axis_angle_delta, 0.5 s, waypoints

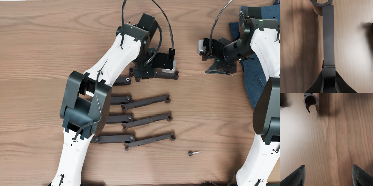R 418 -201 91, 7 49 -87, 99 -14 0, 52. L 409 -13 45, -6 -30 -95, -99 11 3, 11. Camera 30 19 907, 34 1 -94, -2 -100 -2

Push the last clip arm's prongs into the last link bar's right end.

right gripper: 5.2
left position: 0.3 -0.4 -2.3; rotation: -0.75 -0.27 -0.60 1.9; gripper: 0.0
